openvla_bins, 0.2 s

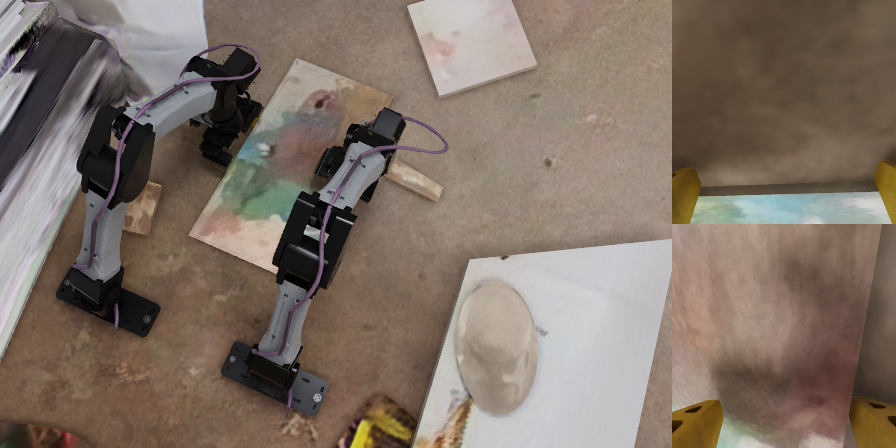R 7 -89 1418, -32 11 94, 86 46 24, 66. L -203 -170 1454, 9 35 93, 46 -84 27, 94. Camera 1353, 0 -29 -96

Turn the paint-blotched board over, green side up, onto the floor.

133 127 121 131 126 129 175 137 133 125 127 128 128 255
